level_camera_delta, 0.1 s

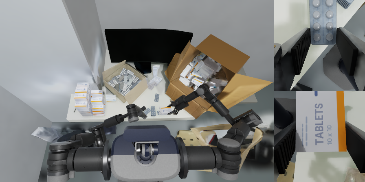R 254 1225 503, -50 86 -6, -12 0 99, 51. L 51 1227 472, 27 94 21, 65 -1 -76, 34. Camera 1283, 0 87 49, 100 0 0

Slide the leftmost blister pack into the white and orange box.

R500500500500500500499 L519490507502530497497
